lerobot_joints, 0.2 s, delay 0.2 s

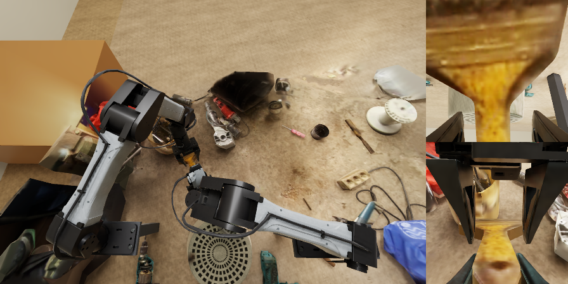R joints 74 171 67 70 44 23, 231 87 289, 83 39 -40, 44 -90 3, 29. L joints -24 165 99 -48 25 -44, 276 106 270, -52 -24 -82, 43 -90 -1, 55. Camera 55 -1 1045, 37 2 -93, 1 -100 -1
{"right_j1.pos": 74.4, "right_j2.pos": 170.6, "right_j3.pos": 67.3, "right_j4.pos": 69.7, "right_j5.pos": 43.7, "right_j6.pos": 23.2, "right_grip.pos": 29, "left_j1.pos": -24.0, "left_j2.pos": 165.3, "left_j3.pos": 98.9, "left_j4.pos": -48.2, "left_j5.pos": 25.4, "left_j6.pos": -44.0, "left_grip.pos": 56}

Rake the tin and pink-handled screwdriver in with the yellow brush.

{"right_j1.pos": 72.0, "right_j2.pos": 168.3, "right_j3.pos": 62.7, "right_j4.pos": 70.4, "right_j5.pos": 43.2, "right_j6.pos": 27.7, "right_grip.pos": 0, "left_j1.pos": -20.3, "left_j2.pos": 150.0, "left_j3.pos": 91.2, "left_j4.pos": -52.6, "left_j5.pos": 18.4, "left_j6.pos": -37.3, "left_grip.pos": 56}
